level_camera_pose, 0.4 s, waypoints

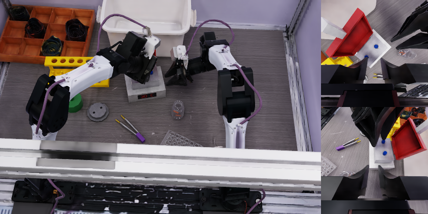R 33 1178 796, -94 34 -9, -13 -11 98, 30. L -58 1159 802, 38 77 51, 81 -1 -59, 43. Camera 1284, 0 87 50, 100 0 0
R508794449406534491487489598030 L485790451538577551581499441043

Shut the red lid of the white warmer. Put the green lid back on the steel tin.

R501783454426567505509503600040 L452787440499579562600500501044
